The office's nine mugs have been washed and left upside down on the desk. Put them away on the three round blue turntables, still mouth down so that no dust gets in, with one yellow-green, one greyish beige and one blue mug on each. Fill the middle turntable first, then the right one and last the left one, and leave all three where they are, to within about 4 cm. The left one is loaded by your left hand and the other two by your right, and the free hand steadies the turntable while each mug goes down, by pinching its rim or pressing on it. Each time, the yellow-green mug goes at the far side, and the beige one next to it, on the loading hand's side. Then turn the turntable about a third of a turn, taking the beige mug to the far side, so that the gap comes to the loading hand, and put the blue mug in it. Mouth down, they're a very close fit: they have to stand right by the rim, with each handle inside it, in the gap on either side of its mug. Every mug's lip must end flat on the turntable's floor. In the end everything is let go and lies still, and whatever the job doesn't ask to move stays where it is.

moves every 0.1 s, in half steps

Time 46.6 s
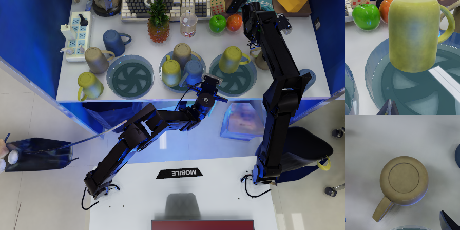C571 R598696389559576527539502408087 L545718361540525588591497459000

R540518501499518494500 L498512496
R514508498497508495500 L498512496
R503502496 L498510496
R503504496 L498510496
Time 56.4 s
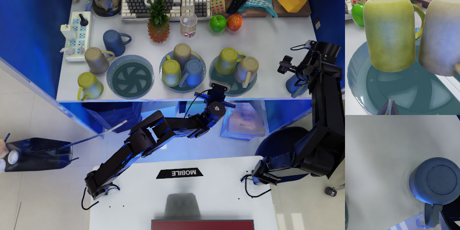C571 R623693358523583552590502457087 L552718354534525591594498466000

R601520488489536505500 L549512464495486504500
R572524493491532504500 L551512472495484504500
R535516495495520503500 L554512479496486502500
R515506495496508502500 L554512484496486502500
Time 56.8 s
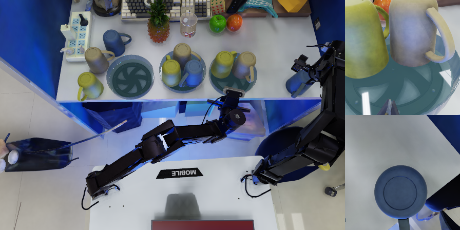C571 R635697357528585544582502443087 L564718349524525594597498475000

R505498497 L555510494496486502500
L555510501495486503500
L545510507495488503500
L536510510496490502500
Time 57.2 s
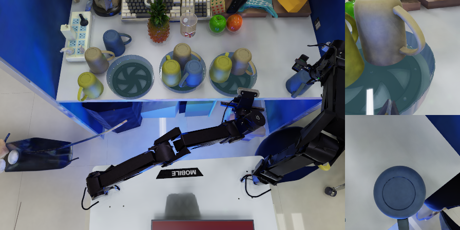C571 R635697357528586543582502442087 L575718349516526595599499484000

L519510509496494502500
L510510507
L503510505
L499510503
